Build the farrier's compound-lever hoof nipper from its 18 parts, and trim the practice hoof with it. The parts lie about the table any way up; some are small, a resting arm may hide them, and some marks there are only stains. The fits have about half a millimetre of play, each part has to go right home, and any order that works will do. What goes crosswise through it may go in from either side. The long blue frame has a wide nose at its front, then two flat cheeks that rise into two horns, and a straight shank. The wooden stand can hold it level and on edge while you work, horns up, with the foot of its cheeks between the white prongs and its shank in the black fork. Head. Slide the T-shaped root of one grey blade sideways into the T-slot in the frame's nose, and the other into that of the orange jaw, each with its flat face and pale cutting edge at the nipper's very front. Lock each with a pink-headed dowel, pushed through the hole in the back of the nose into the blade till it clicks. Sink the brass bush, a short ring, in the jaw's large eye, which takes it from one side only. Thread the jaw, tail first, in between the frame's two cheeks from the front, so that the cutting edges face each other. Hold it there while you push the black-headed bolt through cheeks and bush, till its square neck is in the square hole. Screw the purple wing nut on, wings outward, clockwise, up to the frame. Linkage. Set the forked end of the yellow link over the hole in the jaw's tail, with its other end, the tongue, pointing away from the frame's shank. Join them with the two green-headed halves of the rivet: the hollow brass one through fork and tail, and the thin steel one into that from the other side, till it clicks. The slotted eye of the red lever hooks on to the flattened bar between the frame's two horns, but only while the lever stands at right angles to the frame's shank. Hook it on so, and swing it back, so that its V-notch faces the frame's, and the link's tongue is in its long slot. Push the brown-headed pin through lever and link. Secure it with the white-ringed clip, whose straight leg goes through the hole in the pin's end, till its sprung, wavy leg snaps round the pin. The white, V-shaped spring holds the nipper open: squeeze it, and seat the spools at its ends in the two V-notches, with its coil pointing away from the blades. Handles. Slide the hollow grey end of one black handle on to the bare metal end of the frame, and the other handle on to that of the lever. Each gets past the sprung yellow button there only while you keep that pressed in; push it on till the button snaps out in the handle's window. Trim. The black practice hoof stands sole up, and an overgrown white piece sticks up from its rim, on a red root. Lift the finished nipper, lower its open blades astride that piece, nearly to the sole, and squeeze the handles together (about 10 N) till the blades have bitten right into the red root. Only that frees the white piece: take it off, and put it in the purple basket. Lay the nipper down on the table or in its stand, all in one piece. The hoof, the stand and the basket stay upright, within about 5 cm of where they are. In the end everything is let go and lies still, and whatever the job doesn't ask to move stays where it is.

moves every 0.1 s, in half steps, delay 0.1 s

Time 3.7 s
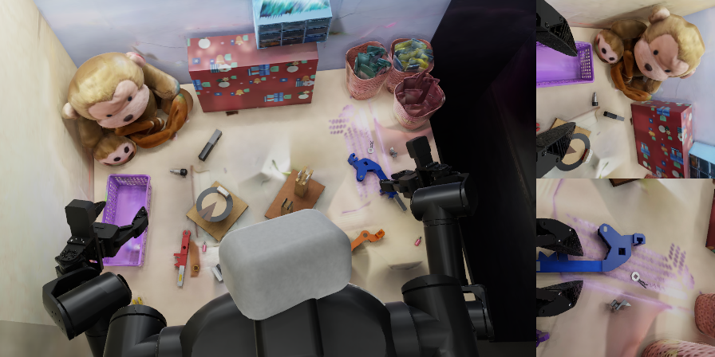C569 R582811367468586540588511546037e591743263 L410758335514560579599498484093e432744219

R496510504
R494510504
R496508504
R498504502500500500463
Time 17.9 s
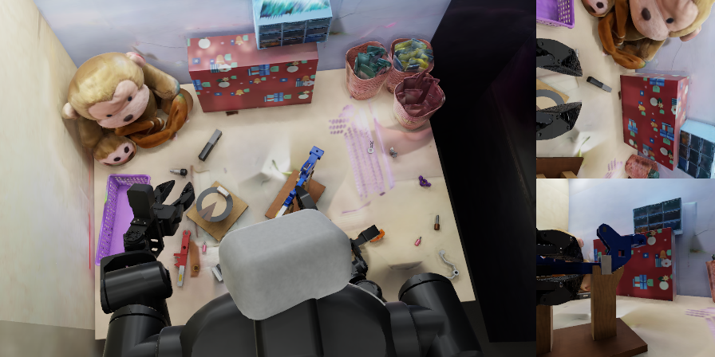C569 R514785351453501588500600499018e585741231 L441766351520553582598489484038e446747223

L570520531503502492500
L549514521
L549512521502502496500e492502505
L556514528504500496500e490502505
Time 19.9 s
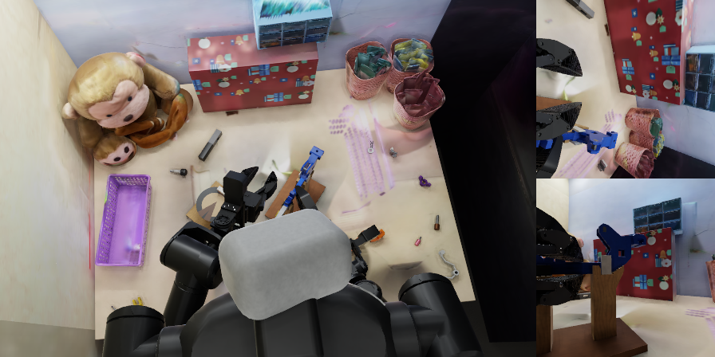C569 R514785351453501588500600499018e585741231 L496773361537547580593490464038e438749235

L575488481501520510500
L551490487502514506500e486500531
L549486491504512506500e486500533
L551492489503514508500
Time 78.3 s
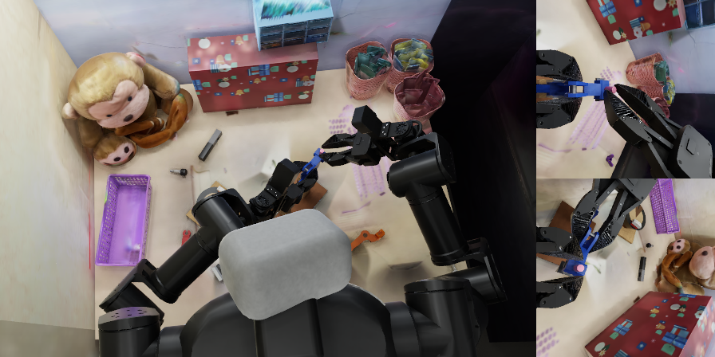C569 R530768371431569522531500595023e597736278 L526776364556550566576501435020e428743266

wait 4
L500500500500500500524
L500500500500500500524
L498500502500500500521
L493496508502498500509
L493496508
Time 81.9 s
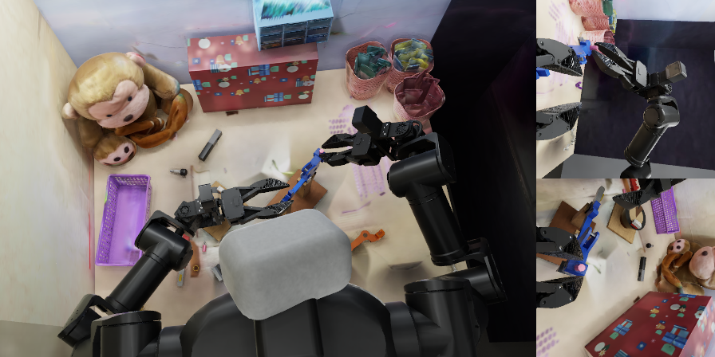C569 R530768371431569522530500595023e597736278 L511763340598497520520498402039e410739253

L480524471527516512500
L478524471529514512500
L476526470529514512500e506502502
L476526470529516512500e506502502
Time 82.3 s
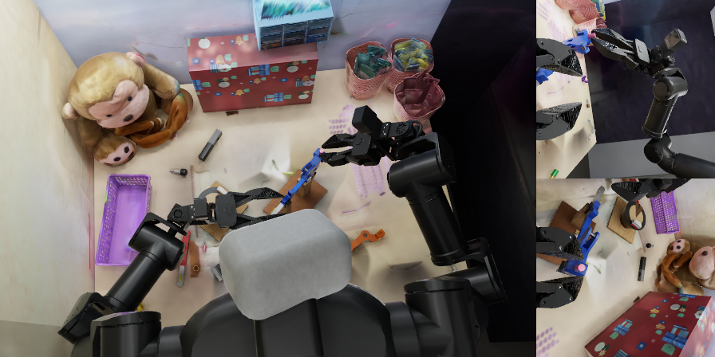C569 R530768371431569522530500595023e597736278 L507768333600502508508521403039e410739255

L487514487516506507500
L489512489514506507500
L487512481518510507500
L485516485518508507500
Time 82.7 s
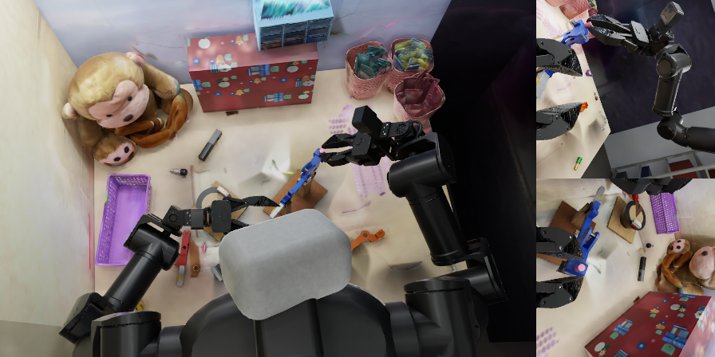C569 R530768371431569522530500595023e597736278 L504771328600507501499535406039e411739255

L490510493510504505500
L490506495508504505500
L490506493510506505500
L490508493510504503500
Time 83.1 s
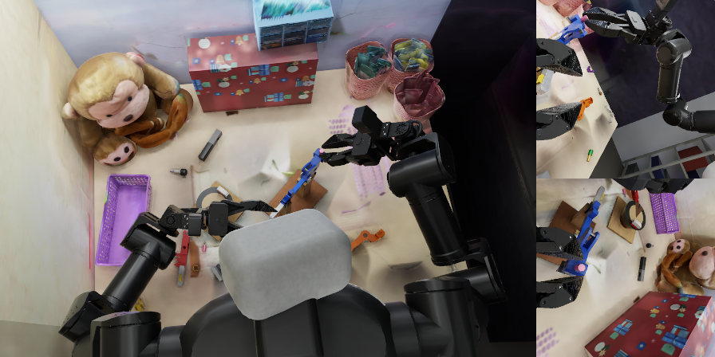C569 R530768371431569522530500595023e597736278 L502773326599511498493543410039e410739256

L492508493508504503500
L494506494506504504500
L496504496508504505500
L494504494508504503500
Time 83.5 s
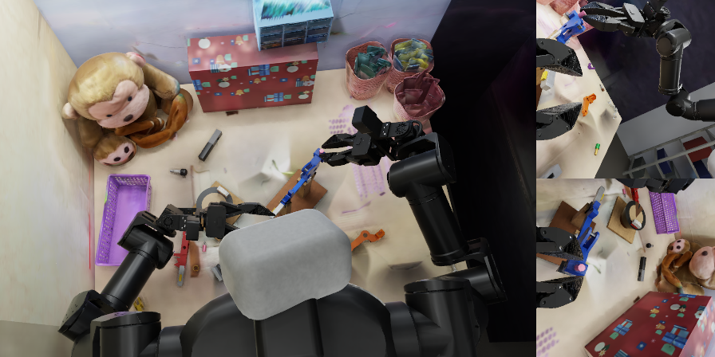C569 R530768371431569522530500595023e597736278 L501774324599513495489548413039e410738257

L496502498
hold
hold
hold
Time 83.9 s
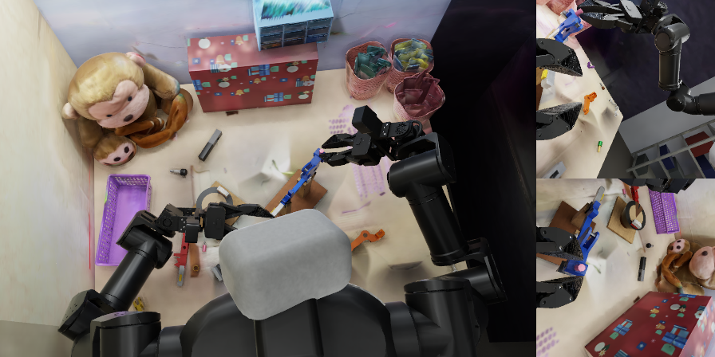C569 R530768371431569522530500595023e597736278 L500775323599514494488550414039e411739257

Le521516485
Le546530473
L502496504e558534468
L500496504e564532470
Le574532471
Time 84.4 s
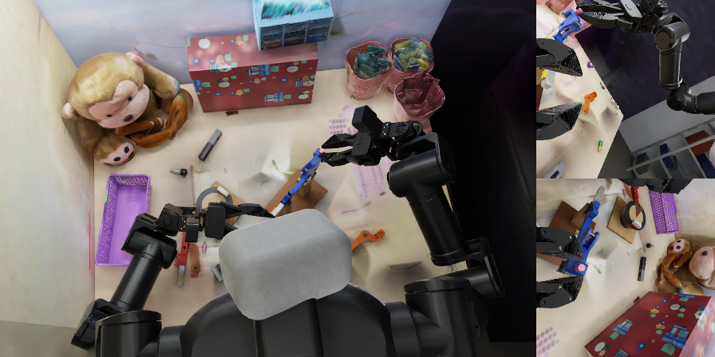C569 R530768371431569522530500595023e597736278 L500774323599514494487550415039e417743254

L496504498e584532471
L494506500e590528474
L494506498
L494506496
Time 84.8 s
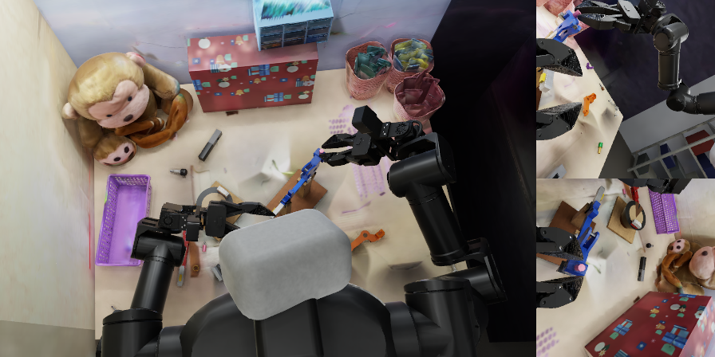C569 R530768371431569522530500595023e597736278 L501773324599514494488551415039e428747251

L493510492
L496508494
L498504496
L498504498
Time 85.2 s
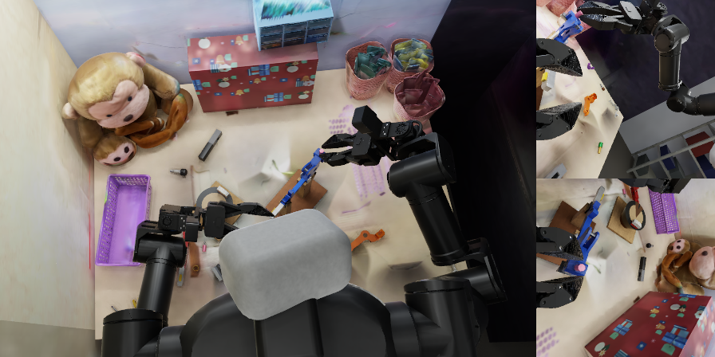C569 R530768371431569522530500595023e597736278 L500774324599514494488550414039e431748250

hold
hold
hold
hold
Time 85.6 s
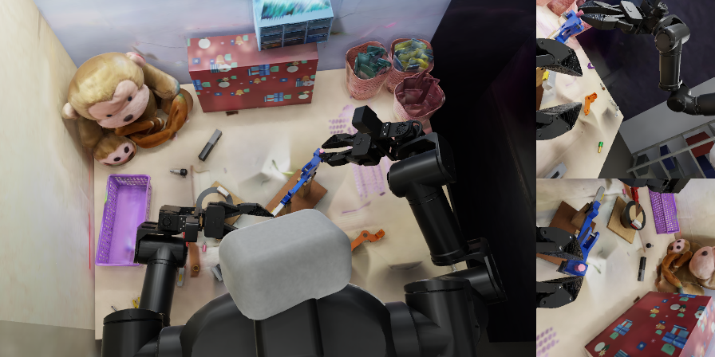C569 R530768371431569522530500595023e597736278 L500774324599514494488550414039e432748249

L489520481492496507500
L476542462483492513500
L473542458483492513500e451488449
L473542460483492513500e449484451
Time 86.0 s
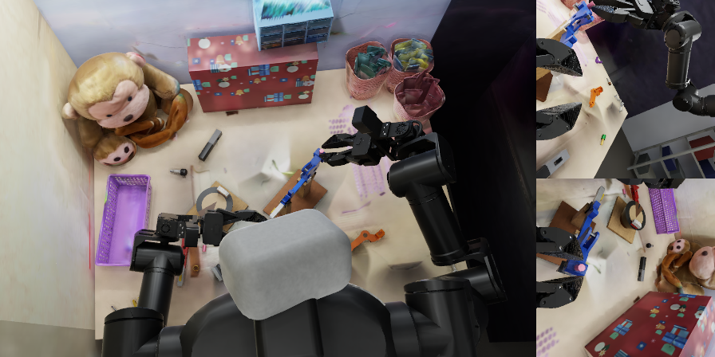C569 R530768371431569522530500595023e597736278 L497780320598519497489543410039e430748243

L473550450481494517500
L483544457483496515500
L479540461483494515500
L475544460483492515500
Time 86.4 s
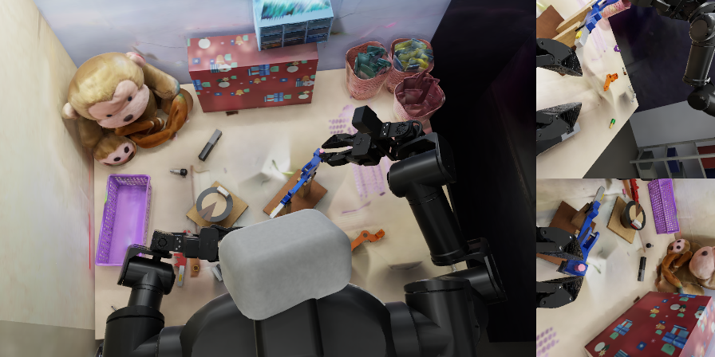C569 R530768371431569522530500595023e597736278 L493789312596529499489530405039e424745234

L479540461485492513500
L480538463483492513500
L478538463483492513500
L478538463483494513500
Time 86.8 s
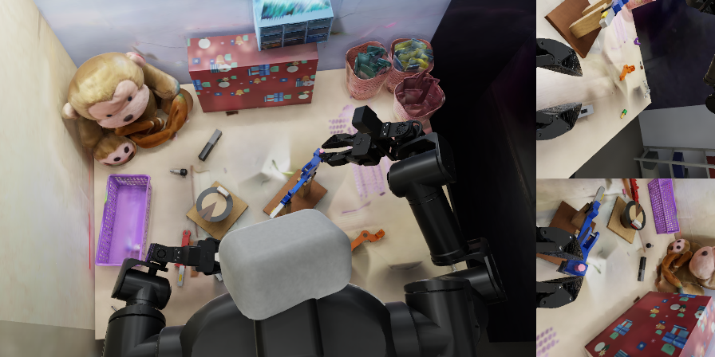C569 R530768371431569522530500595023e597736278 L489797304592538500493518402039e422743226

L487522477492496507500
L491516483494498506500
L489518483492498507500
L489518483492496507500
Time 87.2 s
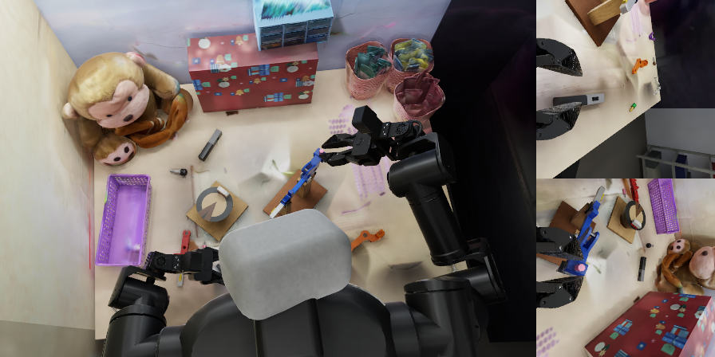C569 R530768371431569522530500595023e597736278 L486803299590544500495509401039e421742221

L491514485496496506500
L493512488496498504500
L493510492496498504500
L494508494
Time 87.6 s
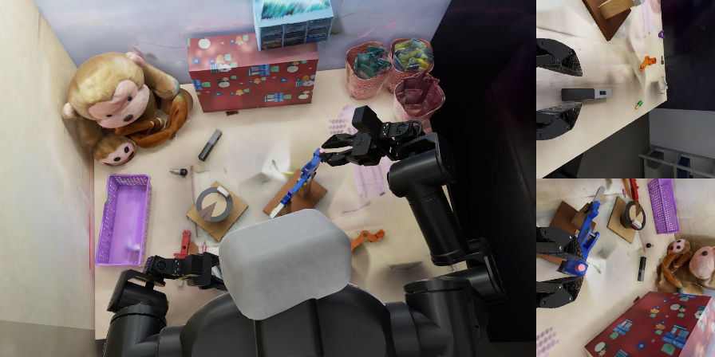C569 R530768371431569522530500595023e597736278 L485806297588547500497505400039e421741219

L495508492496500504500
L495508492
L495508492498498504500
L496506494
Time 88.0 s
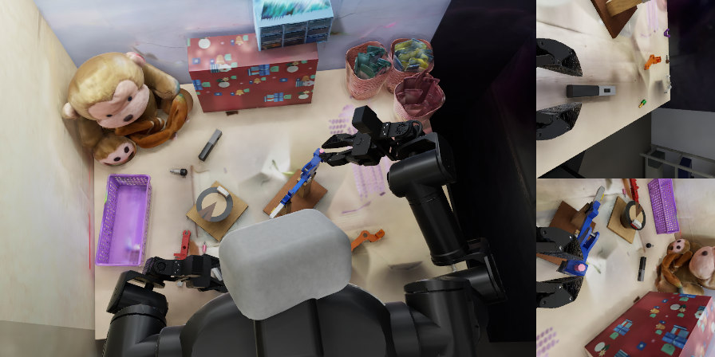C569 R530768371431569522530500595023e597736278 L484807295587549499498503400039e420740218

hold
hold
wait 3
L518508499
L534514500
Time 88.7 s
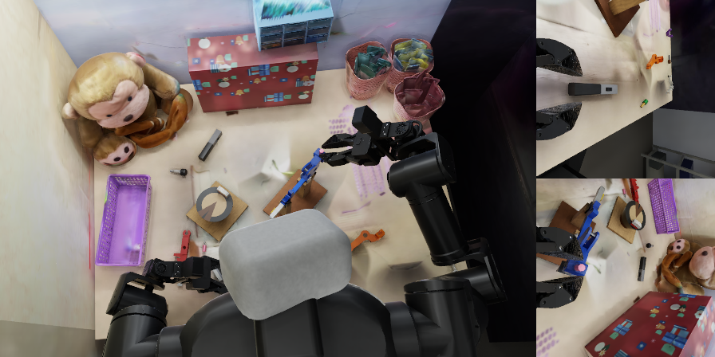C569 R530768371431569522530500595023e597736278 L483808295587550500498502400039e421740217

L538512498
L530510500
L524512502
L522510501
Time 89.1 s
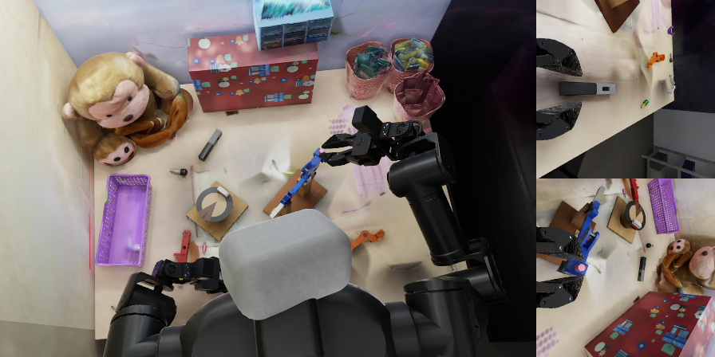C569 R530768371431569522530500595023e597736278 L489811295587550500498502400039e423741218

L520508501
L516506501
L514504499
L514504501
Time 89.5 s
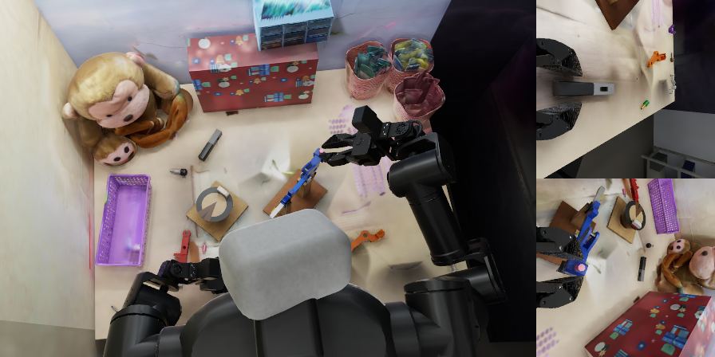C569 R530768371431569522530500595023e597736278 L492813295587550500498502400039e425742219

L514506501
L514506501
L510502501
L506498500500500498461e492498503
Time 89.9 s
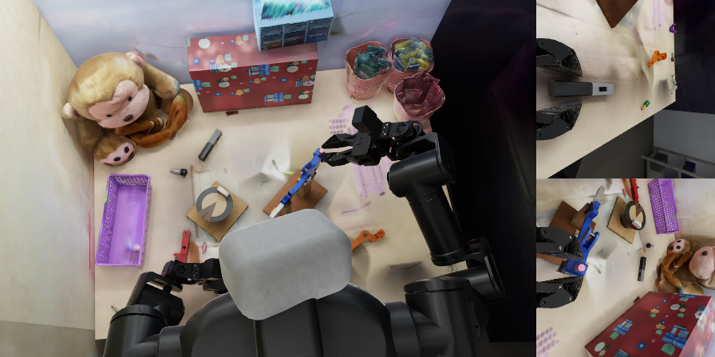C569 R530768371431569522530500595023e597736278 L494814295587550500498502400039e426743219

L504498500500500498461e490498503
L502502498498500500471
L502502498498500500479
L502500498500500500479
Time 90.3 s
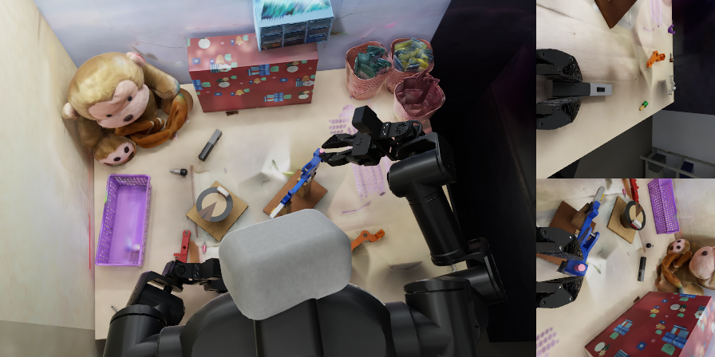C569 R530768371431569522530500595023e597736278 L494813295587549500499502400022e425742220

L500502500500500500479
L500502500
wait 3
R512486495
R527472490
R525458486501494492511
R515454483499486482511
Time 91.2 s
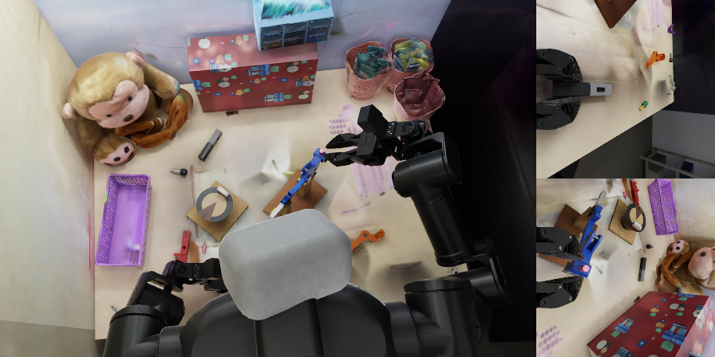C569 R534765369432570521530500595024e599735278 L494813295587549500499502400022e425742219

R501462482502478476508 L500480498
R495478480502474474500 L500460498
R492492475500472476500 L497446510505488490490
R490494475500472476500 L493444522505474482490
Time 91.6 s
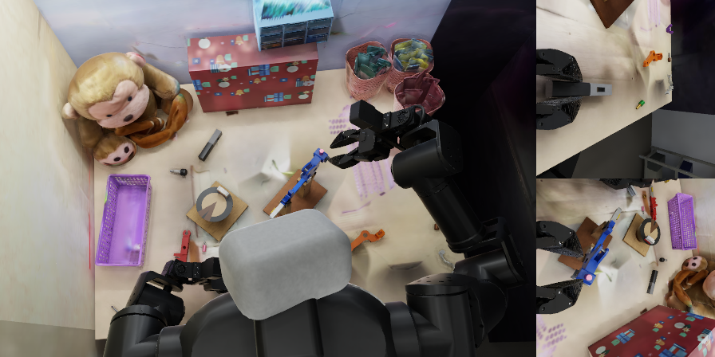C569 R535759364442580511515497599033e605727285 L495809295588548501500502400022e425742217

R488498473499472478500 L491468511467462486490
R486500473499470478500e515454541 L496486504431458487490
R482504471499468480500e513452541 L504488504421458487490e520502493
R482504471499468482500 L504486506421460487490e513508509
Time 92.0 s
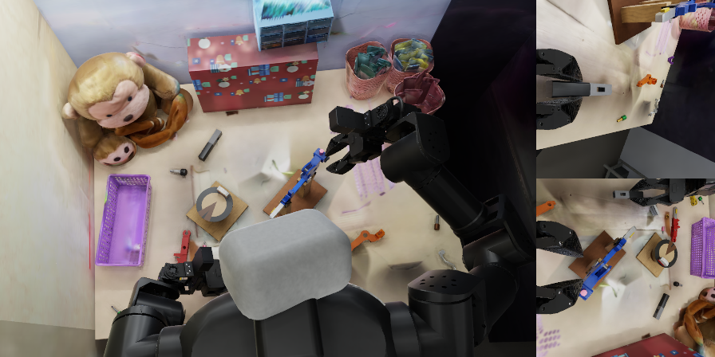C569 R532759359454589499494498600033e607720293 L493805296590543511526469409022e430740211

R478508467497466486500 L502488504421462489490
R476510468497466488500 L503486510421460489490
R470512468497466492500e492472534 L503486514421458487490
R464514466496466494500e492468536 L501488516421458487490e540528561
